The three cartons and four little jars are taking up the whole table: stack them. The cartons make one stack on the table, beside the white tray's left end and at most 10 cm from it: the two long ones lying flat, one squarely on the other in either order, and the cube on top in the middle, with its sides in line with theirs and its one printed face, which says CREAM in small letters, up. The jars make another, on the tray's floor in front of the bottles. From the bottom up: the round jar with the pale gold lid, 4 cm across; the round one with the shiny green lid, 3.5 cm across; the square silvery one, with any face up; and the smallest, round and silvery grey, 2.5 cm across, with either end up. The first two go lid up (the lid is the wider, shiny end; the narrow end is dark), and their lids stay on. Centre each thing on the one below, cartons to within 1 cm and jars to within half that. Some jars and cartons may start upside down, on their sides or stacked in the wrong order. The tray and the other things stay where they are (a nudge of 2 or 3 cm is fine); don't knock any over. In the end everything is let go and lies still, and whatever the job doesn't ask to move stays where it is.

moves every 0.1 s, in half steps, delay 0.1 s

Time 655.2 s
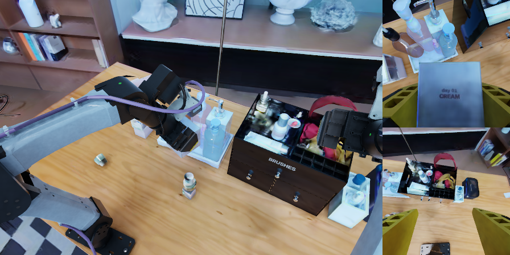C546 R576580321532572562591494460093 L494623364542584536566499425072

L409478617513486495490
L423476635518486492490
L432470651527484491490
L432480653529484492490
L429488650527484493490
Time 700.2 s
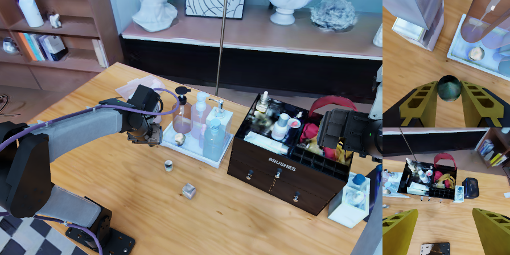C546 R576580321532572562591494460093 L470650383511585551599495487035

L591464587567518489490
L571484574544508492490
L555496559531504496490
L532488541521500493490
L521478528516498491490
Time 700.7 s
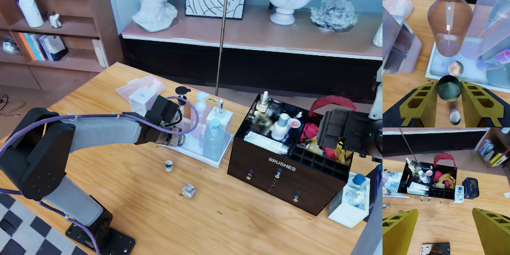C546 R576580321532572562591494460093 L485655390520576562596499471035

L514464529519496488490
L513460529519496488490
L513460529519496488490
L513460529519496488490
L513460529519496488490
L513460529519496488490
L513462529519496488490
L512462528518496490490
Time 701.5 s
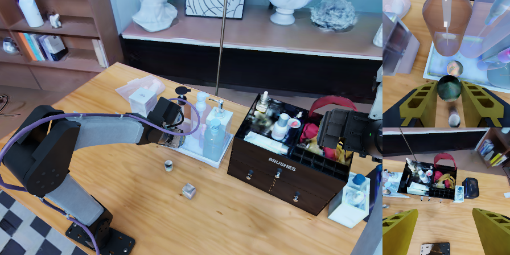C546 R576580321532572562591494460093 L485655390520576562595499470035

L509468522516496491490
L506470519514496492490
L506472519512496493490
L505472517513496495490
L505472517513496495490
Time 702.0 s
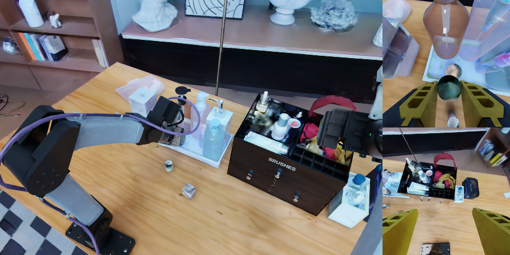C546 R576580321532572562591494460093 L486654391521574563595498470035

L505474517513496495490
L505474517513496495490
L505472517513496495490
L505474517513496495490
L505474517513496495490
L505474517513496495490
L504474516511496495490
L504474516511496495490
L504476514511496495490
L504476514510498493490
L504476514510498493490
L503478512508498494490
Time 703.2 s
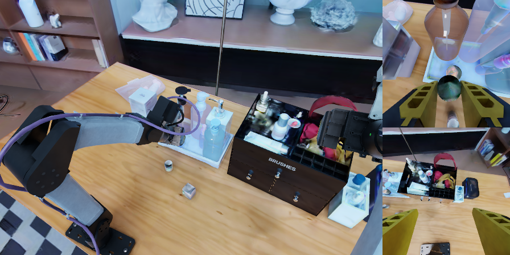C546 R576580321532572562591494460093 L486654392521573565596498471035

L502480510508498494490
L502480510508498494490
L508480514505498496490
L515480515503500497490
L523480523
L524492525
L520506517
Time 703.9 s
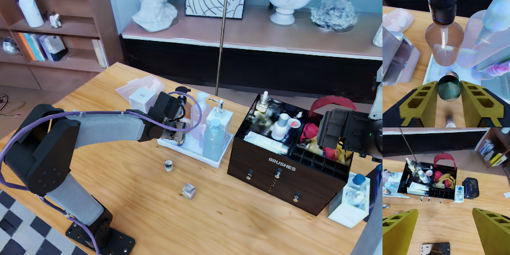C546 R576580321532572562591494460093 L489650395523571567595497470035

L515516509495502504490
L511516506
L509516507495500504490
L509514505
L509514505497500503490
